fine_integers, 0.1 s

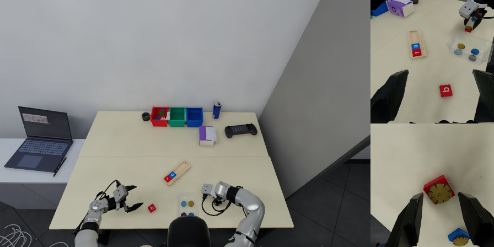R 283 -162 25, 3 -1 -100, 92 -40 3, 44. L 269 226 164, 43 -80 -42, -88 -48 2, 83. Camera -48 17 1029, 65 -2 -76, -3 -100 0
28279,-16213,2546,26127,17074,282,4388,26937,22600,16391,19500,-11357,12284,8323

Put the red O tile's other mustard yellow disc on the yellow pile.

28267,-16211,2533,26129,17077,276,2232,26941,22599,16394,19509,-11363,12283,8360
